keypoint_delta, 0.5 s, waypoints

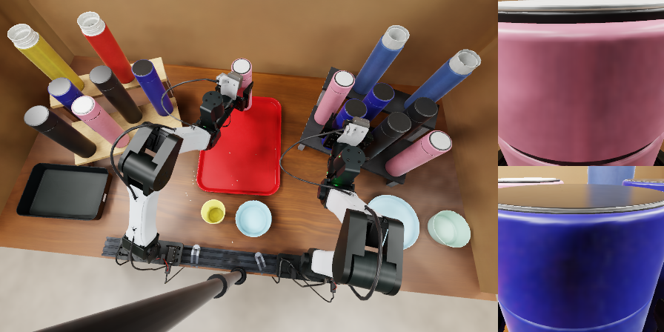R 307 645 382, 30 5 95, 95 1 -30, 93. L -12 682 554, 48 2 88, 88 0 -48, 64. Camera 866, 1 94 34, 100 -2 0

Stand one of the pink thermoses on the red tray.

R502508501496507499496506502 L500529499463513520535513480
